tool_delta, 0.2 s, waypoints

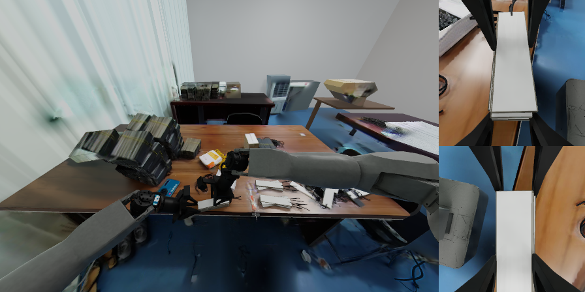R -19 487 291, -39 91 -16, -24 7 97, 34. L -95 519 275, 82 54 19, 22 1 -97, 35. Base. Camera 534, 0 58 82, 100 0 0

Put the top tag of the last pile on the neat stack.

R501501498500500500490 L500500500500500500493
